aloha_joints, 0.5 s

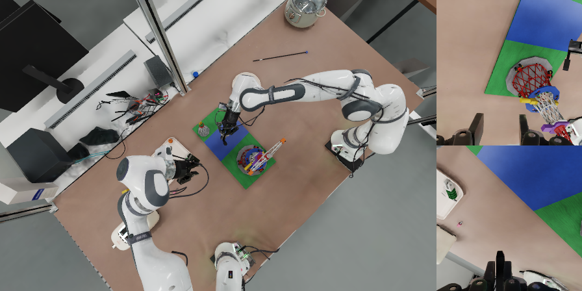R joints 19 45 21 -78 46 123 47, 526 62 192, -34 73 -60, -69 -62 -37, 10. L joints 42 11 -63 -100 -19 93 -35, 476 272 369, -35 -39 -85, 36 -90 26, 37. Camera 409 205 1181, 10 -9 -99, -68 -74 0
[0.741, 0.190, -1.105, -1.743, -0.332, 1.627, -0.609, 0.43, 0.339, 0.787, 0.364, -1.354, 0.799, 2.143, 0.815, 0.12]

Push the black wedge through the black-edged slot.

[0.728, 0.200, -1.104, -1.736, -0.324, 1.629, -0.612, 0.44, 0.425, 0.870, 0.486, -1.284, 1.102, 2.225, 1.313, 0.00]
